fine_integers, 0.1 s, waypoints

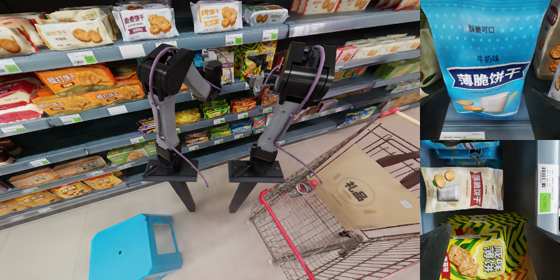R 410 -156 130, 46 89 -1, 4 -1 100, 87. L 458 53 62, 95 30 -3, 30 -95 -1, 86. Camera -259 8 441, 61 2 -79, 1 -100 -1
40975,-15618,13014,5229,19677,19645,8658,45761,5321,6173,-20874,-3114,-20199,8631

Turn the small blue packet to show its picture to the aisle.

41008,-15626,12948,5129,19718,19680,8700,44690,5059,6424,-20871,-3113,-20191,8698
